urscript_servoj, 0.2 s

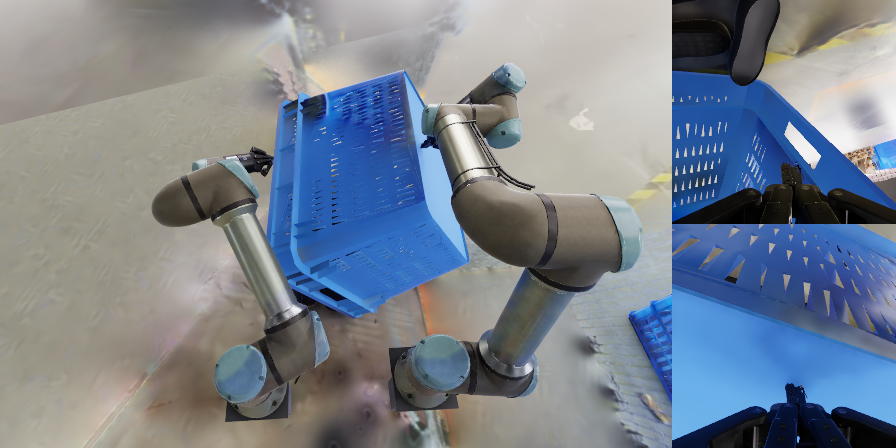R joints -96 -107 -92 -63 118 73, 624 -299 619, 18 45 -87, 94 17 29, 1. L joints -64 -155 -78 -20 26 88, 840 209 345, 51 -75 -42, 86 44 27, 1. Camera -154 12 1458, 52 -2 -85, -5 -100 -1
servoj([-1.6763, -1.8669, -1.6042, -1.0974, 2.0509, 1.2674]) # right
rq_move(254) # right
servoj([-1.1181, -2.7116, -1.3625, -0.3430, 0.4531, 1.5444]) # left
rq_move(252) # left

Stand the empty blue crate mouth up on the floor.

servoj([-1.7078, -1.8774, -1.6018, -1.0988, 2.0705, 1.2410]) # right
rq_move(255) # right
servoj([-1.0855, -2.6122, -1.5897, -0.4727, 0.4427, 1.7814]) # left
rq_move(249) # left
